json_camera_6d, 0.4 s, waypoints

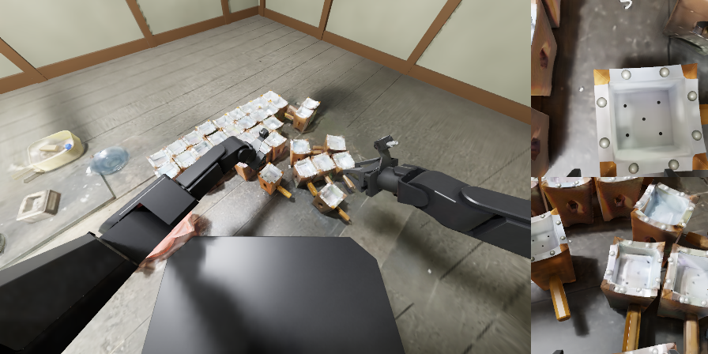R 258 -23 471, -40 -28 87, 86 -43 26, 44. L -20 -67 644, 41 12 90, 71 58 -40, 35. Base. Camera 769, 1 -50 -87
{"right": {"position": [0.258, -0.023, 0.471], "rotation": [-0.304, -0.857, -0.415, 0.864, -0.432, 0.259], "gripper": 0.044}, "left": {"position": [-0.020, -0.067, 0.644], "rotation": [0.571, -0.807, -0.152, 0.711, 0.579, -0.400], "gripper": 0.035}, "base": [0.000, 0.000, 0.000]}

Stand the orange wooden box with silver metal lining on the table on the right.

{"right": {"position": [0.258, -0.023, 0.471], "rotation": [-0.304, -0.858, -0.414, 0.864, -0.432, 0.259], "gripper": 0.046}, "left": {"position": [-0.023, -0.073, 0.643], "rotation": [0.559, -0.814, -0.159, 0.719, 0.571, -0.396], "gripper": 0.036}, "base": [0.000, 0.000, 0.000]}
